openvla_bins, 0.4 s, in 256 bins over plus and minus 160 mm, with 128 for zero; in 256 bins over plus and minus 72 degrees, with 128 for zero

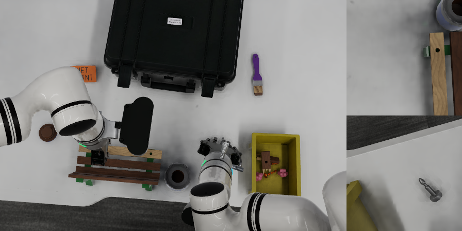R 105 65 972, 15 -23 96, -95 -30 8, 25. L -141 65 908, -1 24 97, -10 97 -24, 22. Camera 975, 0 -23 -97

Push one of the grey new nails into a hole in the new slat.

129 129 128 127 128 129 0 128 128 128 128 128 128 91
